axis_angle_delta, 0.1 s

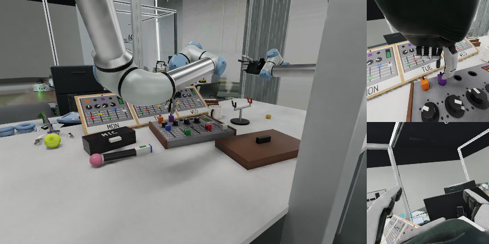R 771 -800 395, 59 71 37, 80 -53 -27, 94, tips 37 78 213, 34 190 206, 11 102 144, -14 105 142, -31 108 141. L 602 -17 101, 0 0 -100, 98 -20 0, 44, tips -31 94 213, -33 150 214, -14 98 148, 10 103 143, 26 109 141. Camera -361 557 398, 78 -54 -31, -57 -82 0

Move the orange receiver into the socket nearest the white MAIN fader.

left position: 0.1 0.3 -0.1; gripper: 5.2; thumb: 0.0 0.1 0.0
